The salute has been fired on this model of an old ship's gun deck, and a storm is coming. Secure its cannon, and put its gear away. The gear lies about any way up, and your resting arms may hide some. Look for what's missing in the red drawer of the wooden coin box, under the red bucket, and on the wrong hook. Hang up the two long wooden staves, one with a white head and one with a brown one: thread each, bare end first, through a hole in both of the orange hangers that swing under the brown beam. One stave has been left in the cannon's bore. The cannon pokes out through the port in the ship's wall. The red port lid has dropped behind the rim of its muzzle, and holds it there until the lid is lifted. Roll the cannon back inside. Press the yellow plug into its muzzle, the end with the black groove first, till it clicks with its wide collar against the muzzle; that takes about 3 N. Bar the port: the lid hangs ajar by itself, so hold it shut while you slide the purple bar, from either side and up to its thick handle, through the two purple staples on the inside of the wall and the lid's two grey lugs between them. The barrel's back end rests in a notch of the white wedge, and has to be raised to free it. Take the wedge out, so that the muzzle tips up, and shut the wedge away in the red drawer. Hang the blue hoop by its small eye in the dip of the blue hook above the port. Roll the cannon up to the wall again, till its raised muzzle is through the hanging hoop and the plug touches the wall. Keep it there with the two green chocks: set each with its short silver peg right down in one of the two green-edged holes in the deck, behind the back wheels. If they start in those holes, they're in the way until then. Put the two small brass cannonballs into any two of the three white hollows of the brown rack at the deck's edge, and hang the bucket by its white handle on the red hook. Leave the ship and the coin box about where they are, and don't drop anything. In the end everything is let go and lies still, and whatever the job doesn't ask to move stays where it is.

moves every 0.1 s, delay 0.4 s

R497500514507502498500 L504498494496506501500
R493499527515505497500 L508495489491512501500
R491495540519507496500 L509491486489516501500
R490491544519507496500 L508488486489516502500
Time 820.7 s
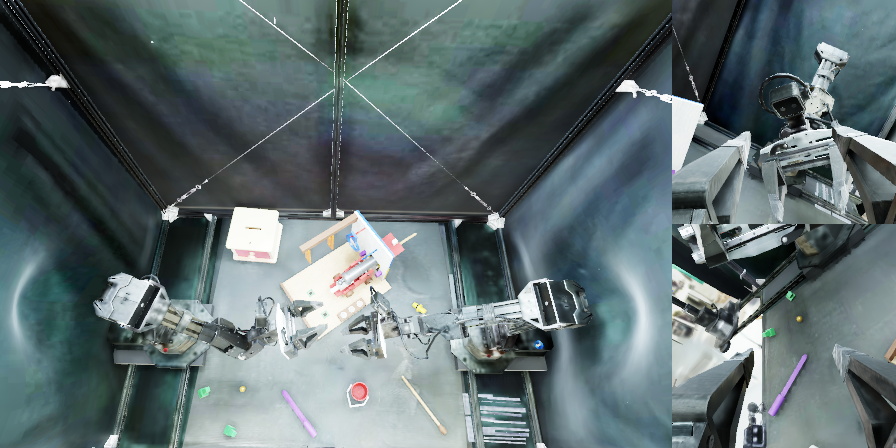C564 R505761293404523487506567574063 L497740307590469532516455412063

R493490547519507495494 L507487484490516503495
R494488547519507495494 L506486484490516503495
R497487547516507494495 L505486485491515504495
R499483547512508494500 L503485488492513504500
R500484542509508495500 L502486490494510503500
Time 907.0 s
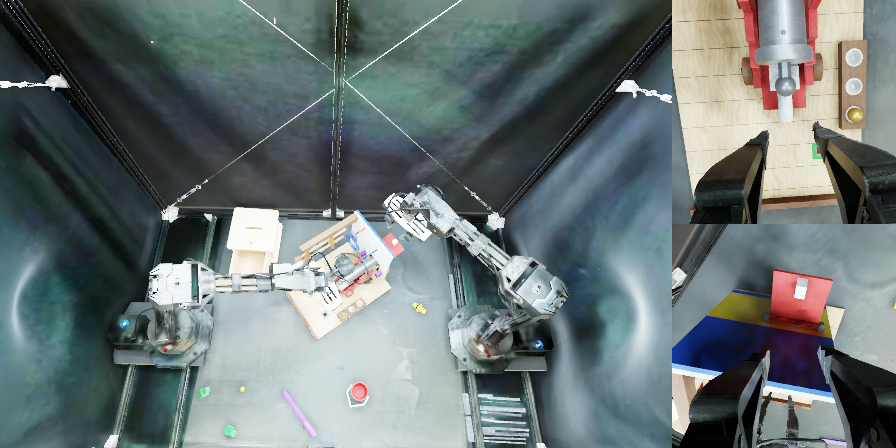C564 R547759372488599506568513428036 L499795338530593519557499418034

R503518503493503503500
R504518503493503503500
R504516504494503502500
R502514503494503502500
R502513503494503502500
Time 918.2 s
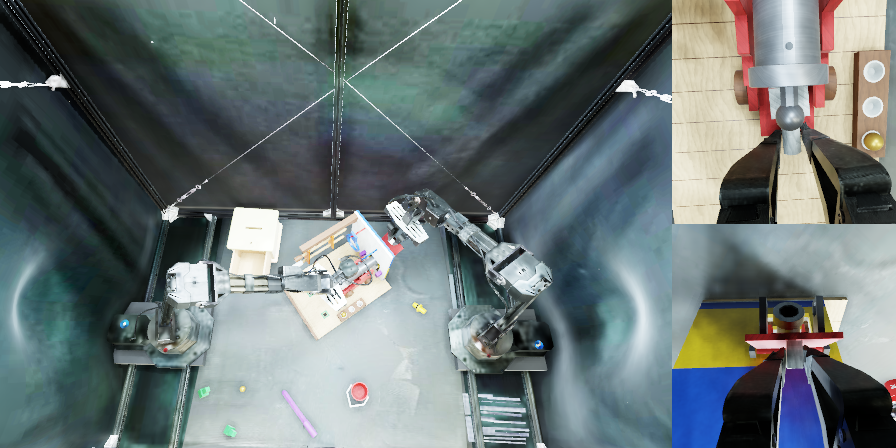C564 R547779373479597484558499419012 L503805340530593520558499419014

L469502480
L466502478
L464502477
L462502476
L461503476
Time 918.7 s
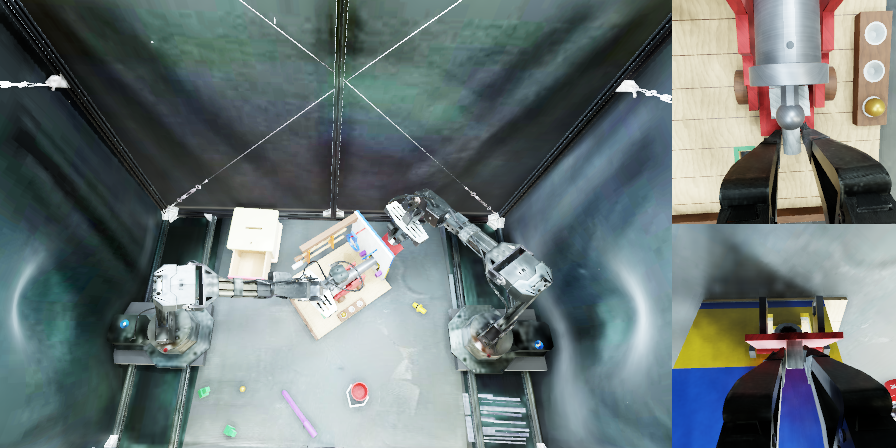C564 R547779373479597484558499419012 L494805334530593520559499419014

L461503477
L461503477
R506512504 L473503485
R511524508 L485503493
R512536508 L493503498
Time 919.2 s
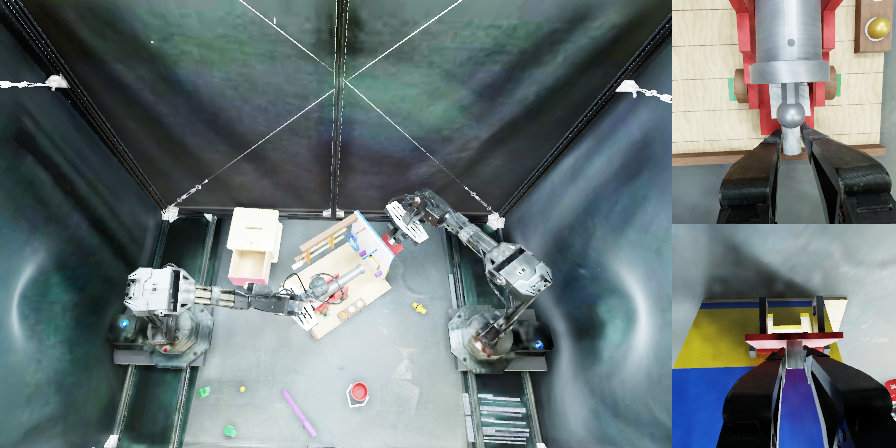C564 R547779373479597484558499419012 L479805324530593520559498419014

R510545506 L495503499
R504547502 L495503500
R499543498 L495503499
R497536496 L496503500
R497526497 L497503501
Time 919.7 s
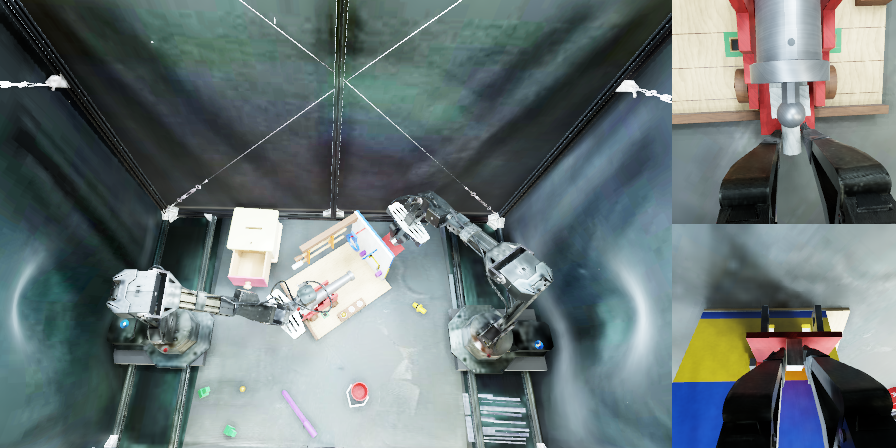C564 R550785375478597486558501418012 L474805320530593520559498419014

R496523496 L497503500
R495521495 L497503500
R495521495 L498503500
R495519495 L498503500
R495518495 L498502500
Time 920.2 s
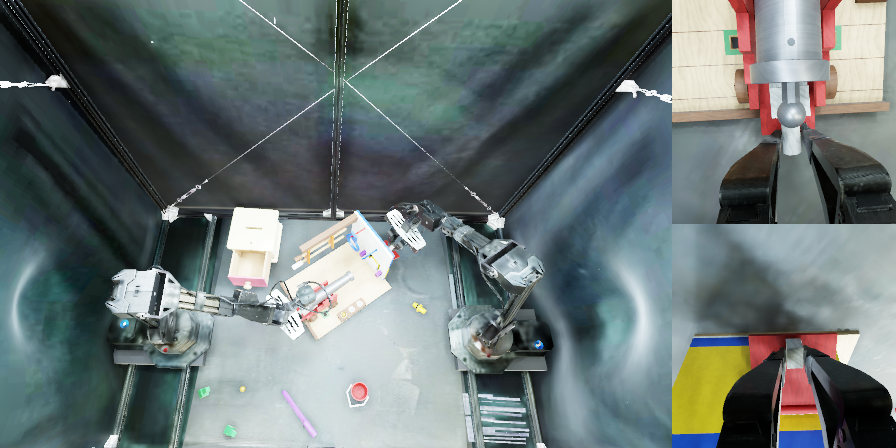C564 R549795374478596485557500418012 L473805320531593520558498419014

R494519495 L498502500
R494518495 L499502500
R495517495
R496514496 L499502500
R498513497 L499502500
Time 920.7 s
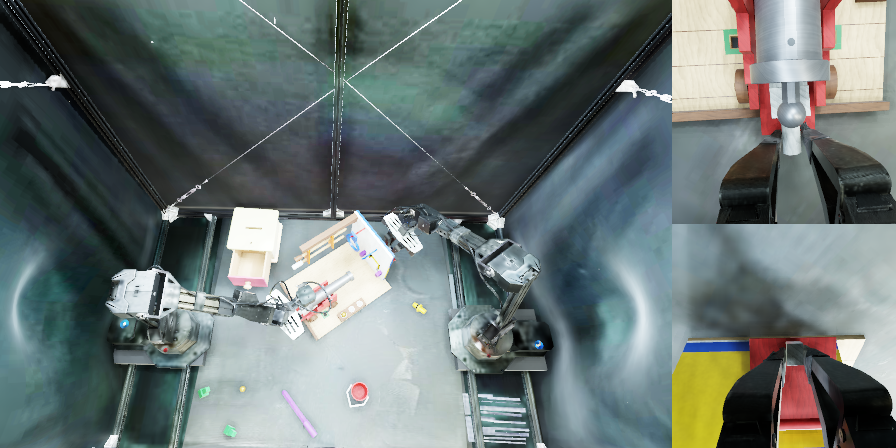C564 R547799373478597485558501418012 L473805320531593520558499419014

R499512498 L499502500
R499512497 L499502500
R499511497
R500511498
R501509499
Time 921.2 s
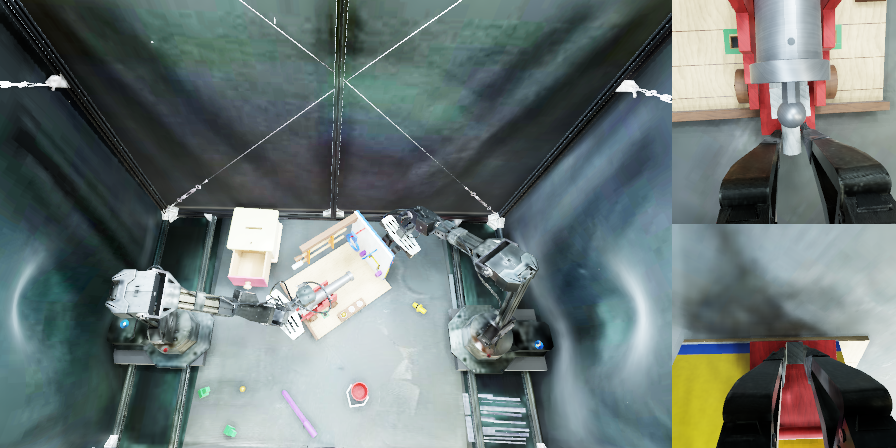C564 R546801372478596485558500418012 L473805320531593520558499419014

R502506500
R503504500
R504504501
R504503501
R504503501
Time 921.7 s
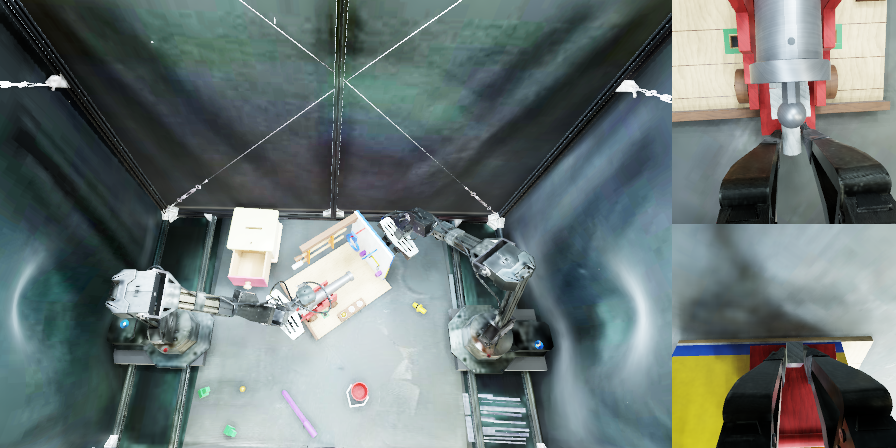C564 R545802371478596485558500418012 L473805320530593520558499419014

R504502501
R504502501
R504502501
R504502501
R504502501
R505502501
R505502501499501499522 L500499500500500500490
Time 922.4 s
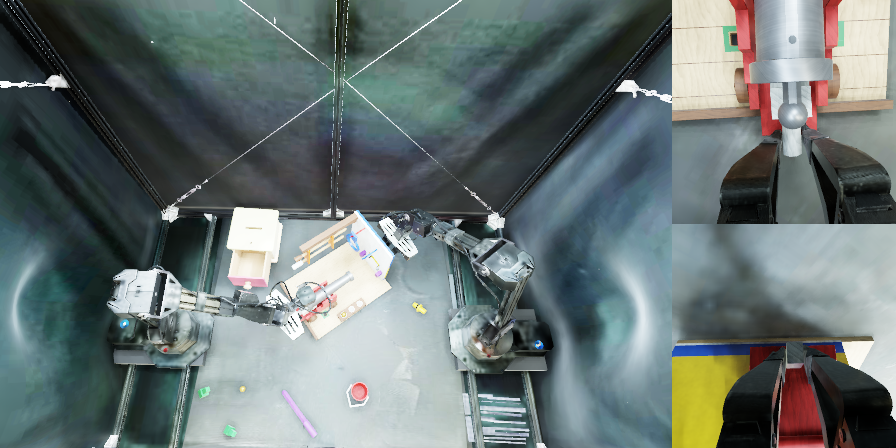C564 R545803371478596485558500419012 L473806320530593520558499419013

R504502501499500499522
R502500501500501500513
R500498500
R499497499
R499497499
R499497499
R502483502
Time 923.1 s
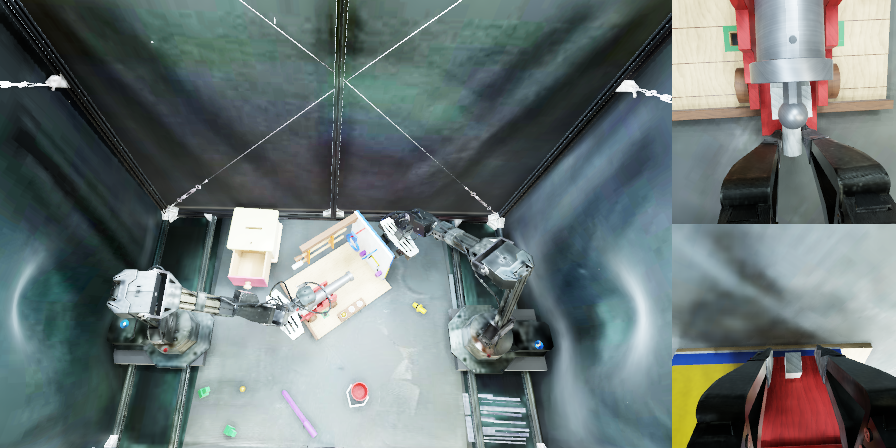C564 R546804372480597484558499418033 L473806320530593520558499419013

R506468504
R504472505
R510479495501498499500
R516486482500497497500
R514490481499497497500
R515496476499496497500
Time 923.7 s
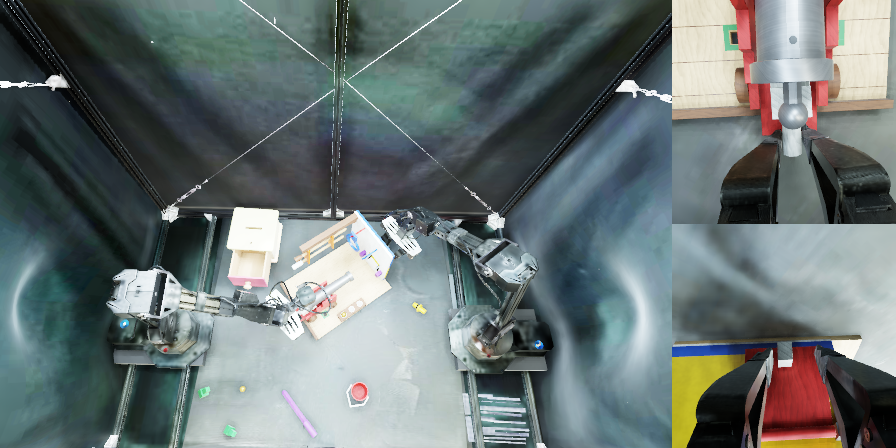C564 R548799371480596483558498419033 L473806319529593520558499419013

R517501469499495496500
R520503463499494495500
R513502473499495496500
R513502473499495497500
R517503469498494496500
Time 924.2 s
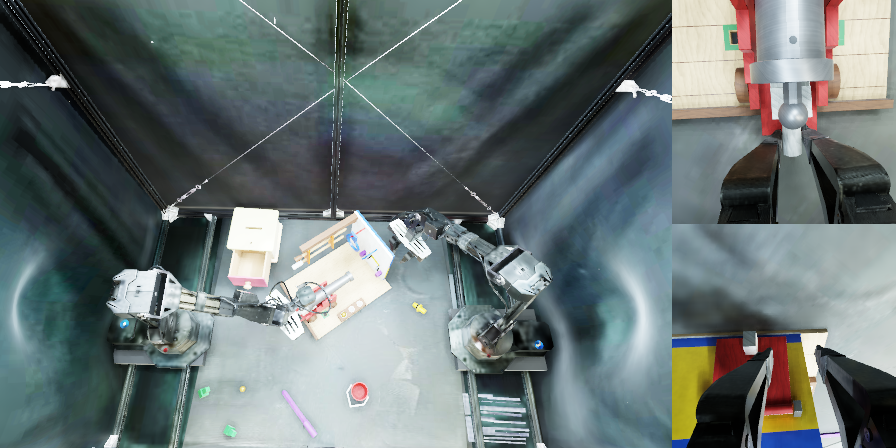C564 R555795363485597481560494421033 L473806319529593520558499419013

R519504463498493495500
R513504472498495496500
R514504472498495496500
R517504469498495495500
R521505463498494494500
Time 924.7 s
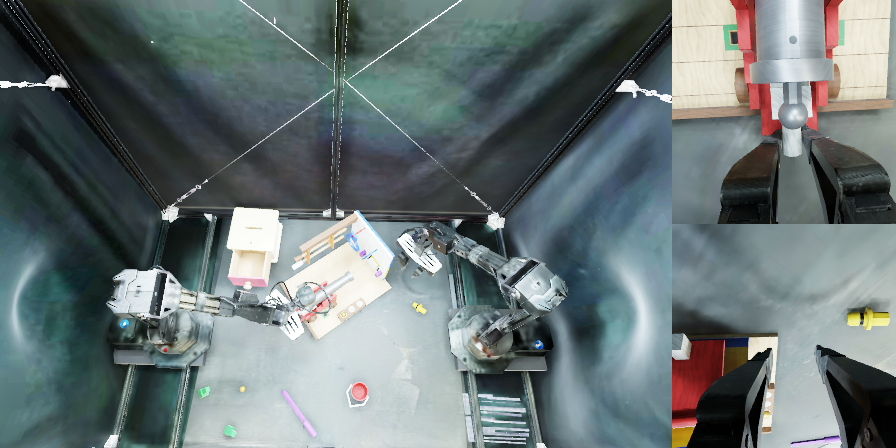C564 R563796350491597478565489425033 L473806319529593520558499419013

R515504472498495496500
R515504472498495496500
R517505470498495495500
R517505469498495495500
R516505472498496495500
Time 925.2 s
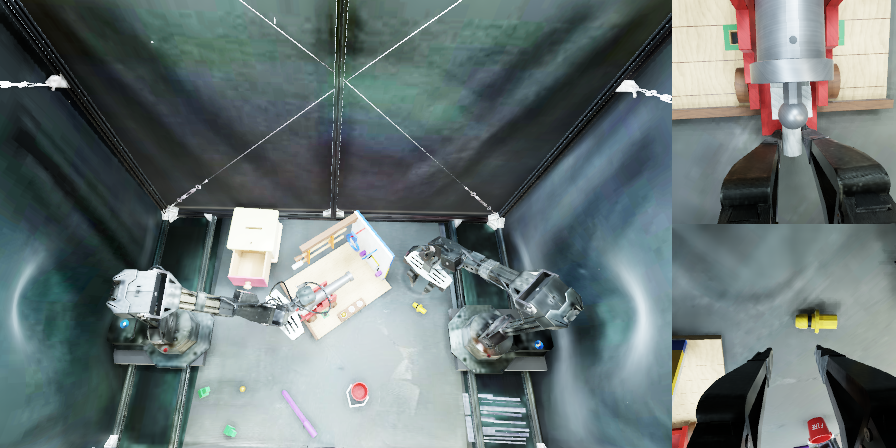C564 R570797338498597476569484430033 L473806319529593520558499419013

R511504482498497496500
R506503490497475503500
R502503495496454510500
R501503496496441514500
R501503497495438515500
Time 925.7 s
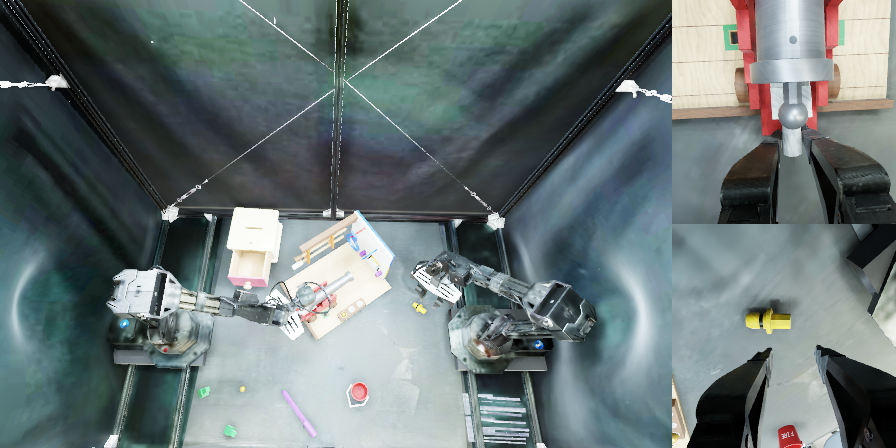C564 R577798327504597474572480434033 L473806319529593520558499419013

R500503497495438515500
R500503498495438515500
R499503498496438515500
R498503498496438515500
R498502498496438515500
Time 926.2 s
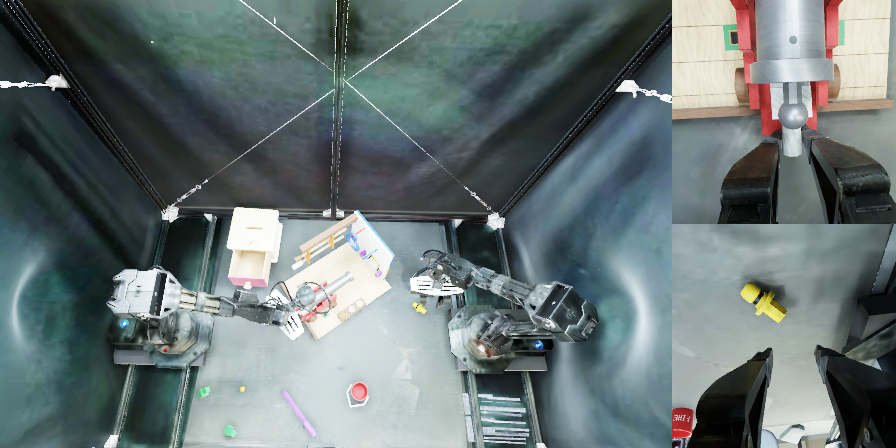C564 R577798326504596474599499513033 L473806319529593520558499419013

R498502499495438516500
R498502499495438516500
R498502499495439516500
R497502498496439516500
R497502497496439516500
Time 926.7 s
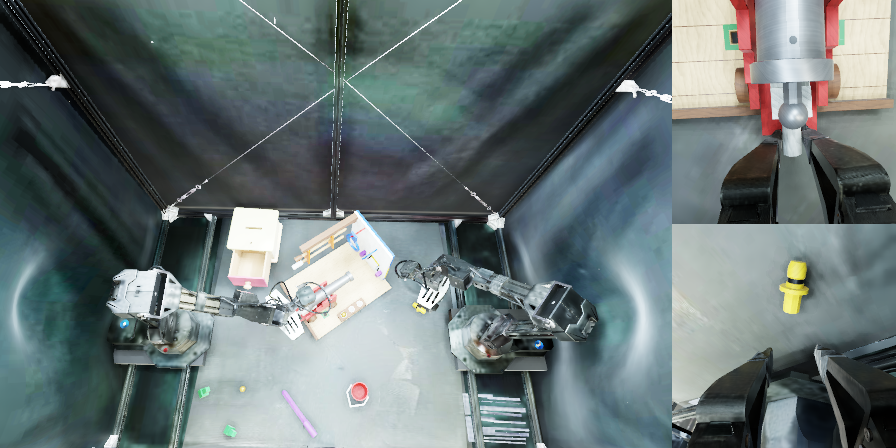C564 R578798326505597474541521589033 L473806319529593520558499419013

R498502497495438516500
R499502497495438515500
R500502497495439515500
R500502497495438515500
R500502496495438515500
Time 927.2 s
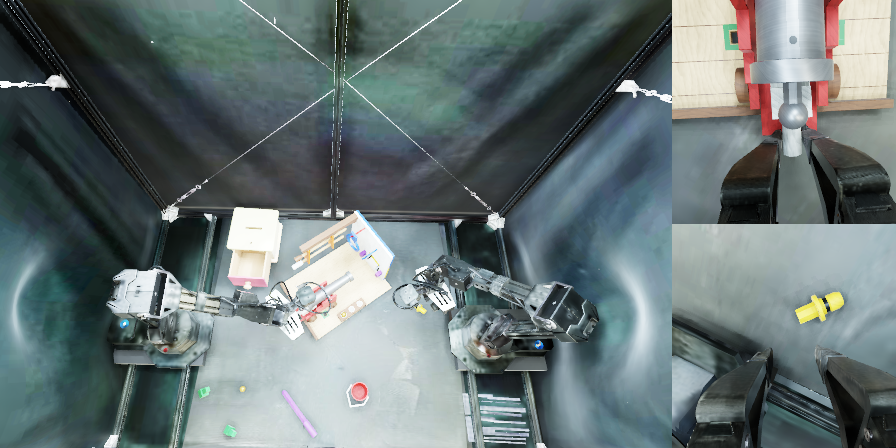C564 R577798327504597475444523579033 L473806319529593520558499419013

R501503496495439515500
R502503496495439515500
R501502496495439515500
R498505499493458505500
R495508501493476494500
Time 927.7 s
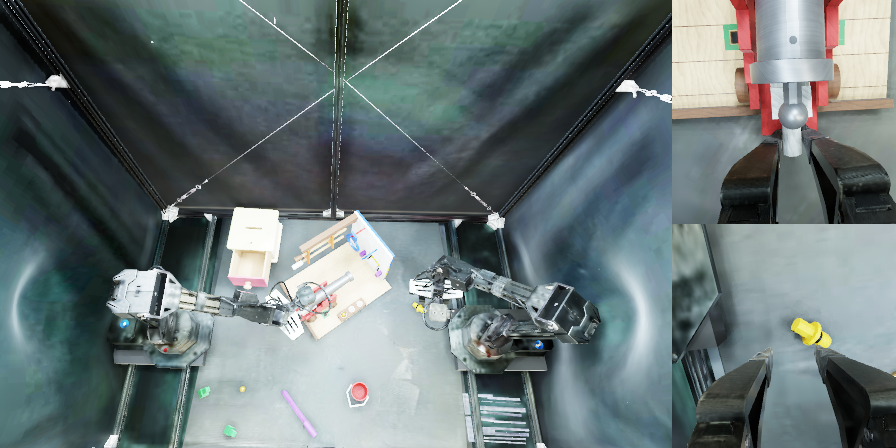C564 R577798327504597475400502493033 L473806319529593520558499419013

R495507502495489492500
R493507501496491492505
R493507502496491492505
R492506501496490491500
R493506501496491491500
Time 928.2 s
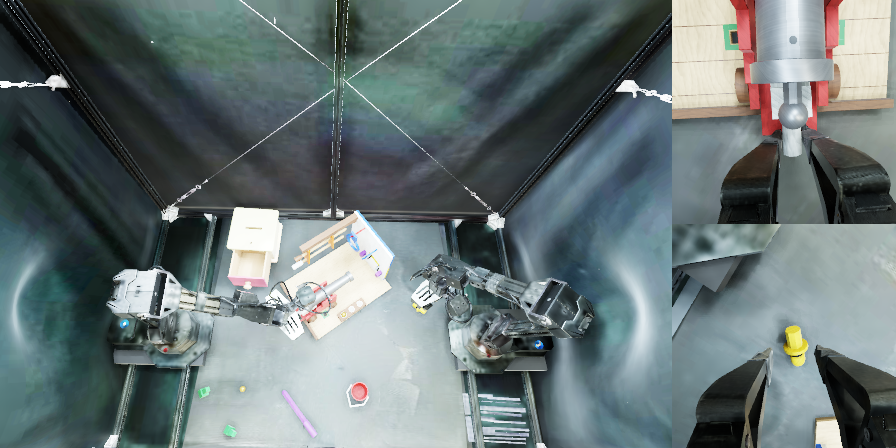C564 R577799327510595472420492441033 L473806319529593520558499419013

R494506501496491491500
R494507501495491491500
R495506501496492493500
R496504500497495496500
R498502499499497497500
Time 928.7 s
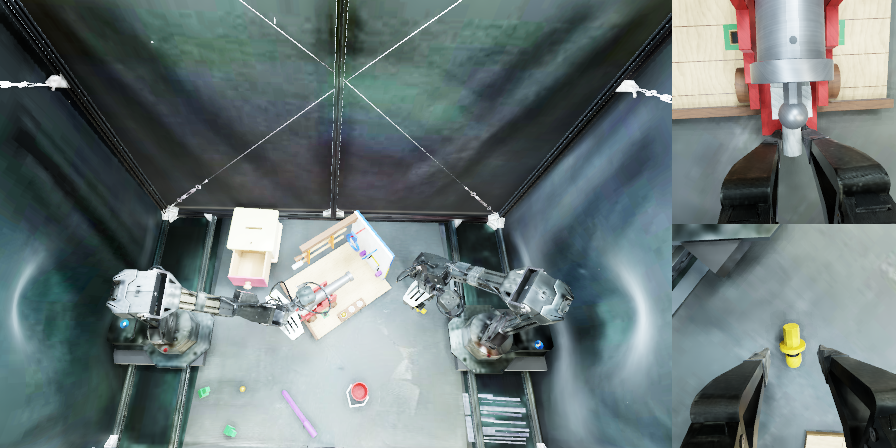C564 R574801328525592470427497432037 L473806319529593520558499419013

R499502498
R499502498
R499502498
R499501499
hold
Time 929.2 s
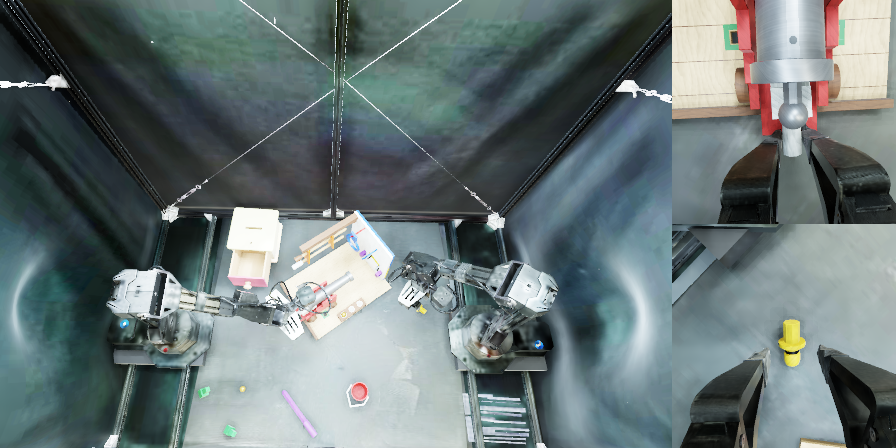C564 R573802329531590469431499427037 L473806319529593520558499419013

hold
hold
hold
R504514496
R509527491
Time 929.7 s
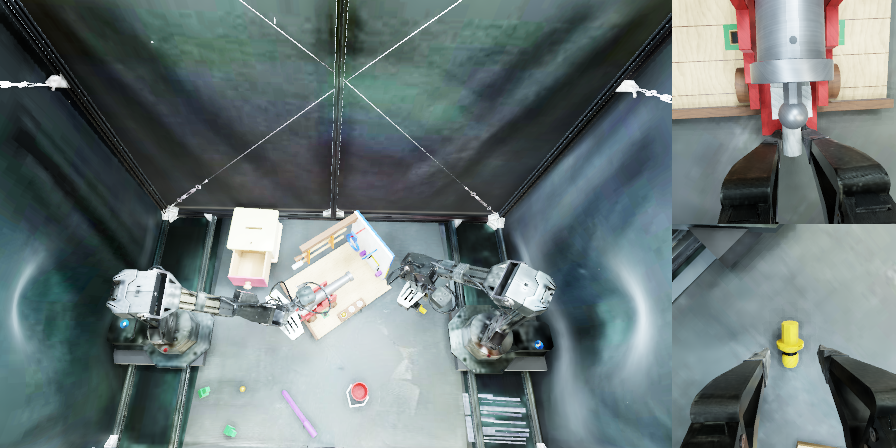C564 R572802328533589469432499426037 L473806319529593520558499419013

R512531489
R512527489
R509516492
R506508495
R504503496
R504502497
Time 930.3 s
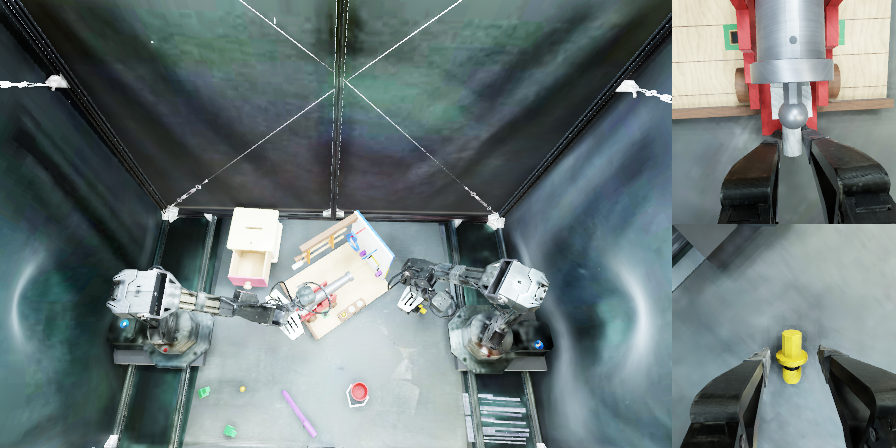C564 R574811326533590470432500426037 L473806319529593520558499419013

R504502497
R504502497
R504501497
hold
R501500500499500500462
R500500500499500501462
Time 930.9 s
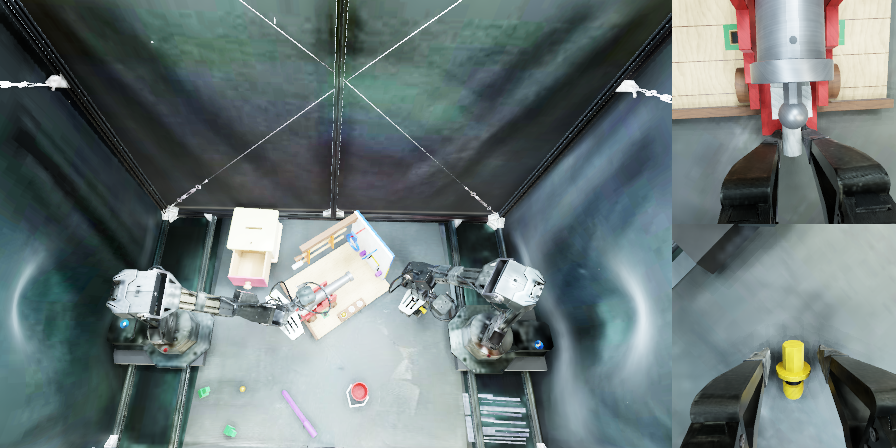C564 R575813325533589470432500427037 L473806319529593520558499419013

R500500500499500501476
R500500500500500500485
R501500501500500500485
R501500501500500500485
R499486501501499500490
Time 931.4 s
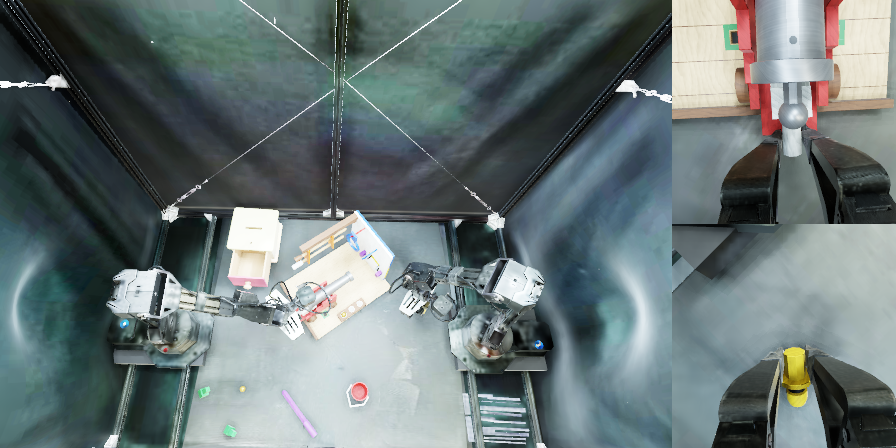C564 R576813325533589469432499426015 L473806319529593520558499419013

R497473503502498500490
R490472506507494502490
R484478509511490503490
R478486509514485504490
R475488511516483504490
R474490512517483504490
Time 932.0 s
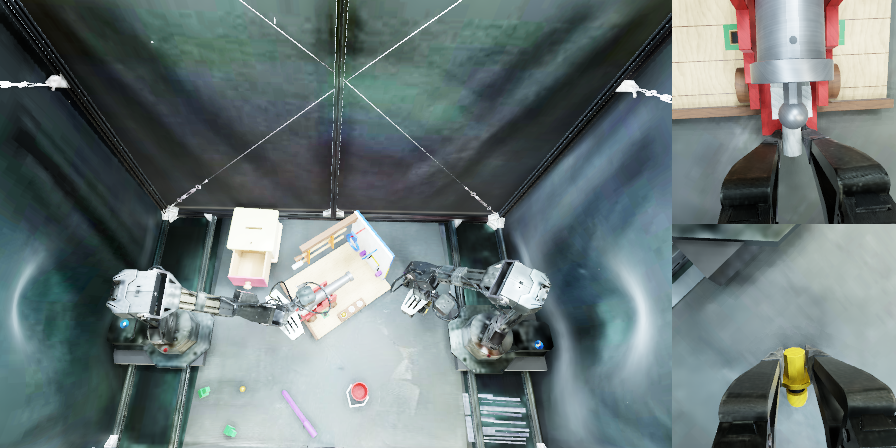C564 R576807325534589471434501425015 L473806319529593520558499419013

R473490512517483504490
R472489512517482505490
R472489512517482505490
R472489512517482505490
R471488511517481505490
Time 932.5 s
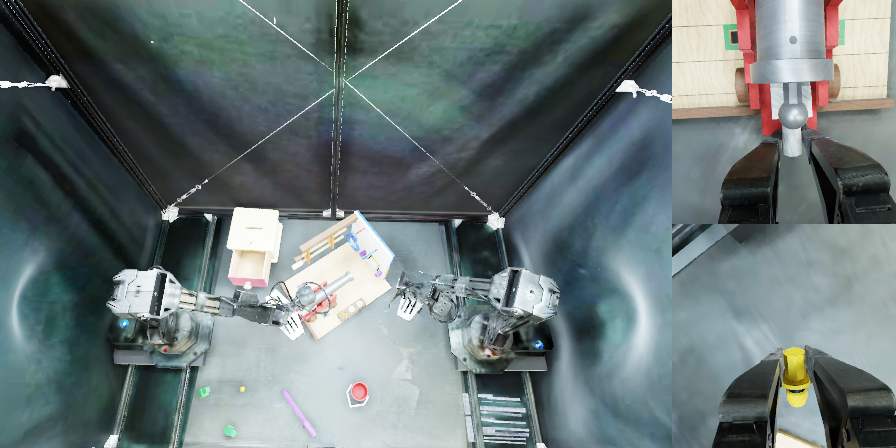C564 R569804329536593498453517414015 L473806319529593520558499419013

R471488511517481505490
R470488510517481506490
R471488510517481506490
R471488510517481505490
R473489510517481504490
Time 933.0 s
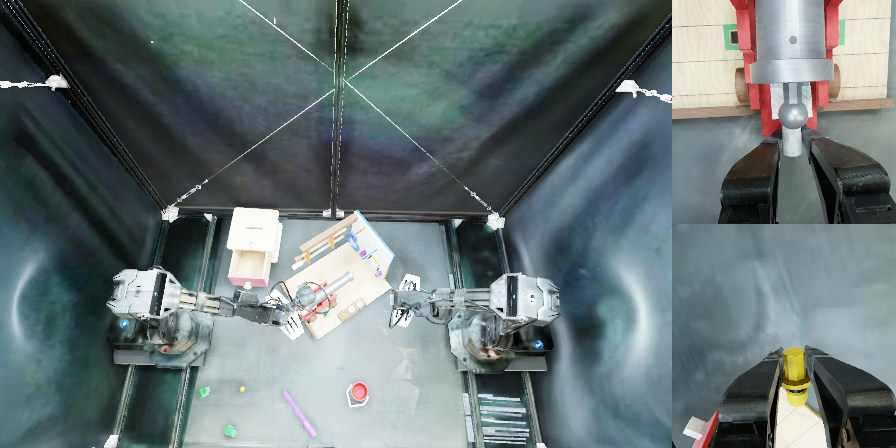C564 R560801333529591529475536410015 L473806319529593520558499419013

R474490509516481503490
R475491508516481503490
R475491508516481503490
R475491508517481503490
R475491508517481502490
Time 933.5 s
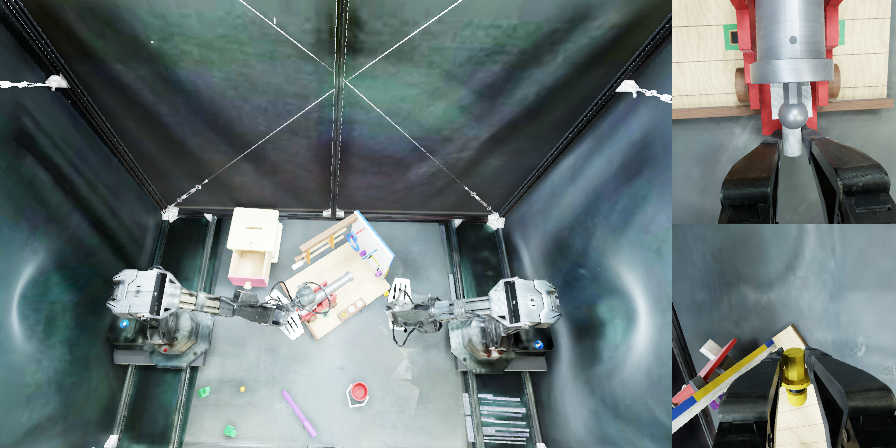C564 R550797338512582556495557418015 L473806319529593520558499419013

R474491507517480502490
R474491506517480502490
R474491506517480502490
R474491506516480502490
R474491506515481502490
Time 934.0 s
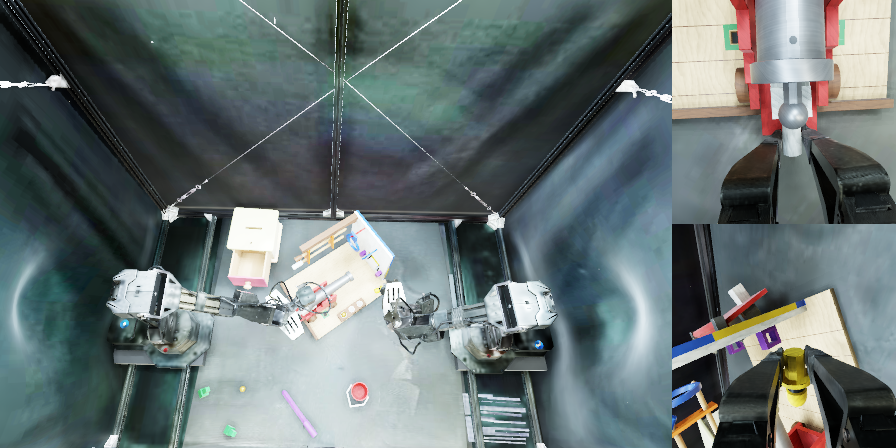C564 R541794342493566574511575434015 L473806319529593520558499419013

R476493506514483502490
R478499514511487501490
R480503519508491501490
R486504518505495500490
R489504515503497500490
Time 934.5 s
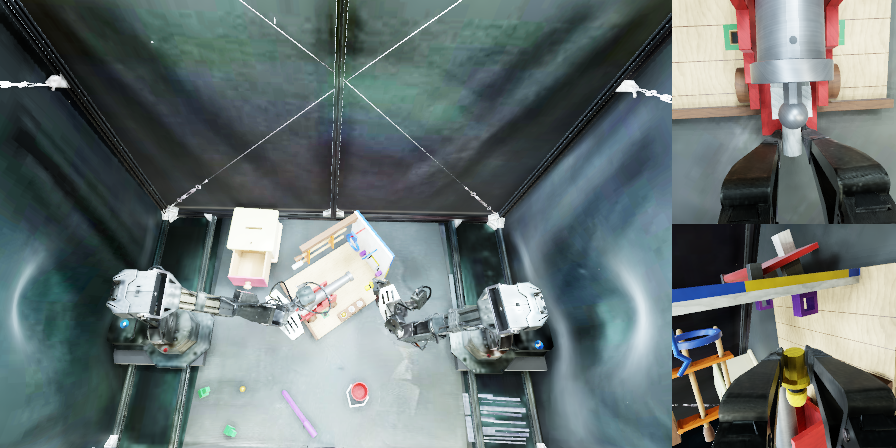C564 R532791346470548583522588457015 L473806319529593520558499419013

R488503513
R488502514
R489501512
R490500509
R491499508
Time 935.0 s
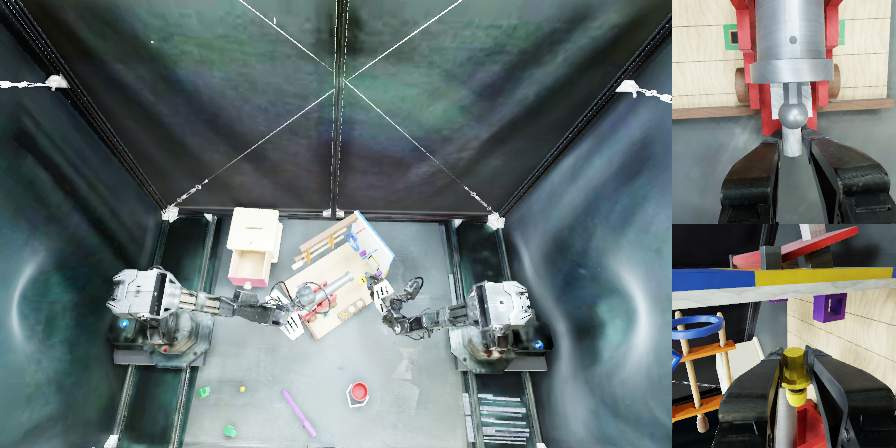C564 R528794352465543583525590465015 L473806319529593520558499419013

R490498508
R491498509
R491499509
R492498506
R493497504
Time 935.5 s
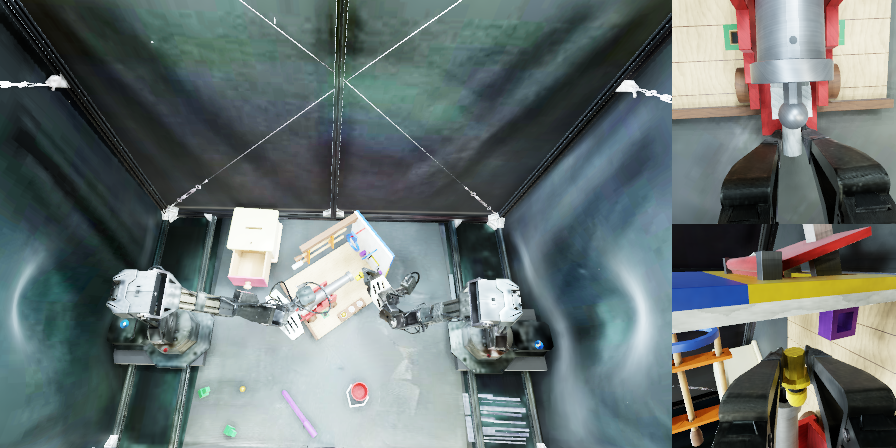C564 R526796356465543583526590465015 L473806319529593520558499419013

R494495502
R494495501
R494495502
R494495501
R495496501
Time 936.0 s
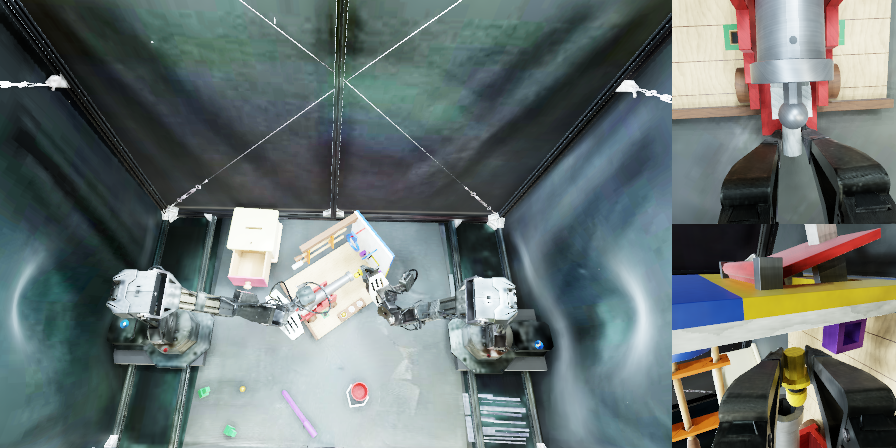C564 R525797358465543583526590465015 L473806319529593520558499419013

R497498501
R499498501
hold
hold
hold
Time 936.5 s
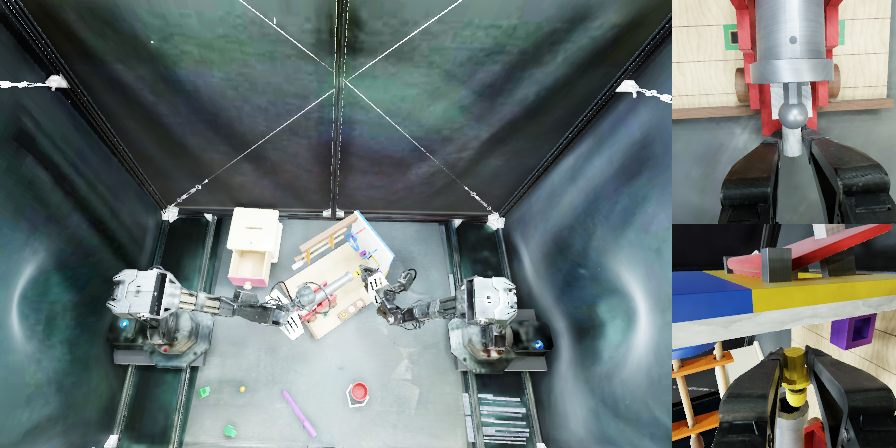C564 R524796359464542583525590465015 L473806319529593520558499419013

R498498501499503502490
R496498500497505504490
R497498500497504504490
R498500498
R499500498
R499501498
R499500498
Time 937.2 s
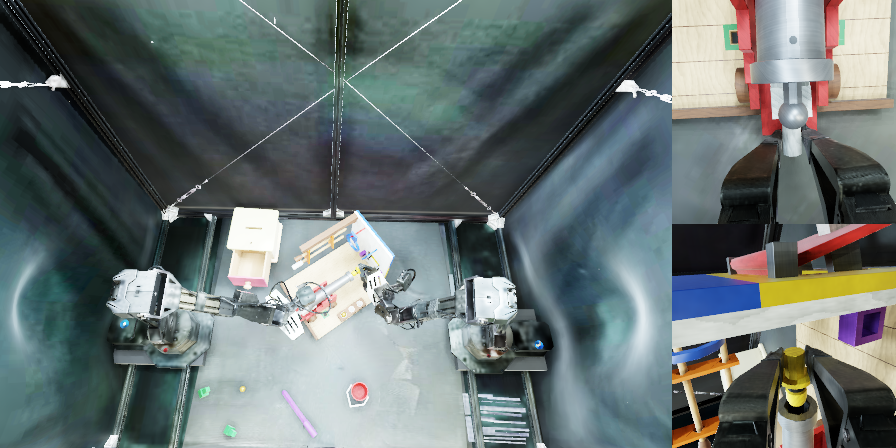C564 R523795359466542584520591463015 L473806319529593520558499419013

R499501498
R499500498
R499500498
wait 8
R499500500
R498500499
R496500497
R494500496
R492501495
R490501495
R490500494
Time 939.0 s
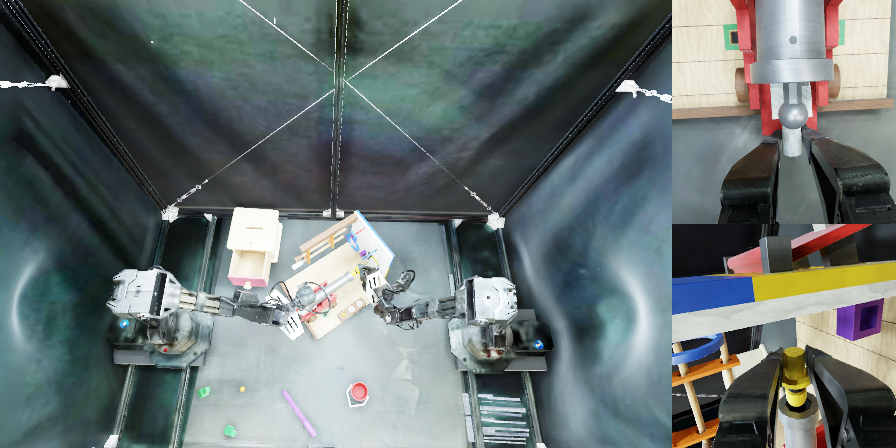C564 R523795359466543584519590461015 L473806319529593520558499419013

R490499494
R491499495
R490499494
R490499494
R490499494
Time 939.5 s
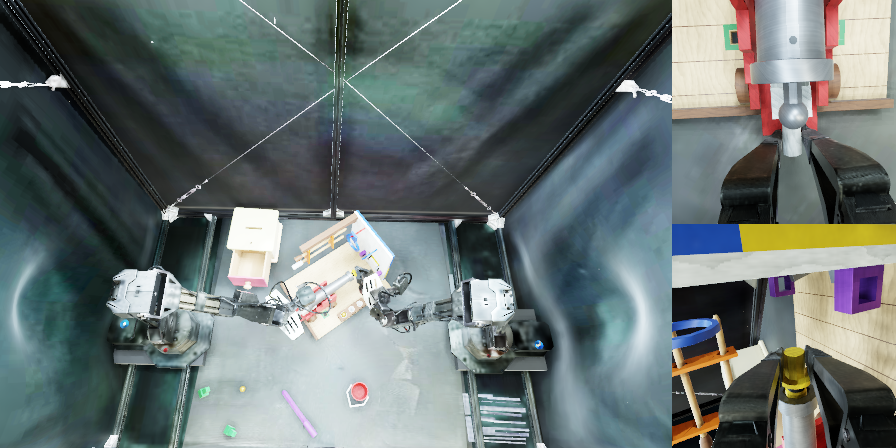C564 R520795357466543584518590461015 L473806319529593520558499419013

R492499495
R494499497
R494500496
R494499496
R494499496
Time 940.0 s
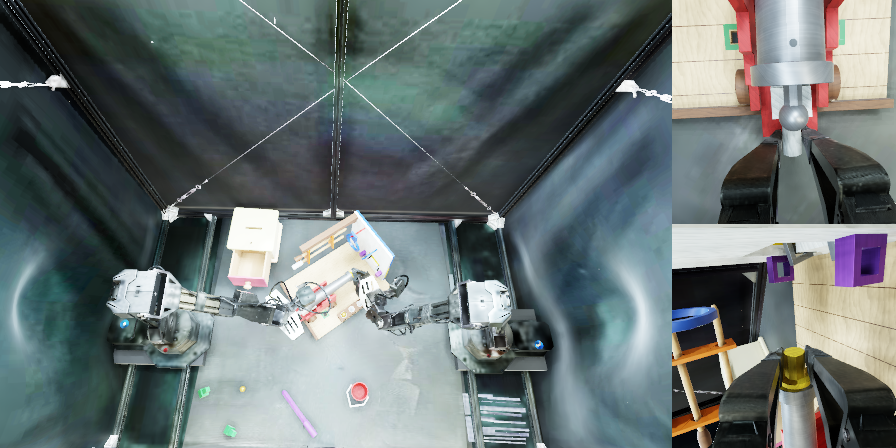C564 R518795355467543584518590461015 L473806319529593520558499419013

R494499497
R495499497
R495499496
R496500497
R496499497
R497499497
R498499497
